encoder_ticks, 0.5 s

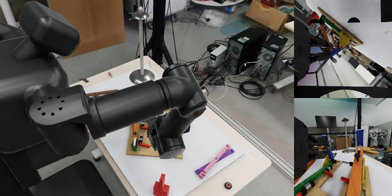R joints -100 -17 165 -105 173 -8 63, 390 36 139, 26 94 -21, -12 -19 -98, 18. L joints 36 22 -6 -110 136 30 -6, 338 91 133, 78 -63 0, 40 50 77, 19. Camera -52 -630 977, 40 59 -70, 83 -56 0
909,1860,3920,848,4016,1961,2770,18,2456,2294,1975,799,3593,2386,1985,19

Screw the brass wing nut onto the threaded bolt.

911,1862,3919,848,4019,1967,2771,0,2450,2281,1961,771,2883,2170,1730,0
